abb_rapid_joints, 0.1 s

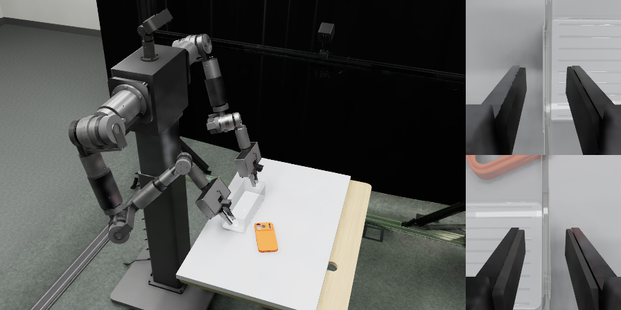R joints 107 -86 -119 -116 -8 96 31, 394 -189 56, 62 -2 -79, -5 -100 -2, 22. L joints -110 -103 160 -101 0 112 -67, 412 63 61, 28 -4 -96, -6 -100 2, 22. Camera 870 -1474 1298, -28 78 -56, 94 34 0
T_ROB_R: MoveAbsJ [107.2,-86.2,-119.1,-115.6,-8.2,95.9,30.8], vmax, fine, tool0;
T_ROB_R: g_MoveTo 21.7;
T_ROB_L: MoveAbsJ [-109.8,-102.7,159.6,-101.0,0.1,112.4,-67.5], vmax, fine, tool0;
T_ROB_L: g_MoveTo 21.9;

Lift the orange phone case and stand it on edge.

T_ROB_R: MoveAbsJ [107.2,-86.4,-119.3,-117.1,-8.5,97.6,30.6], vmax, fine, tool0;
T_ROB_R: g_MoveTo 29.0;
T_ROB_L: MoveAbsJ [-110.0,-103.1,159.6,-101.9,0.0,113.9,-67.5], vmax, fine, tool0;
T_ROB_L: g_MoveTo 30.0;
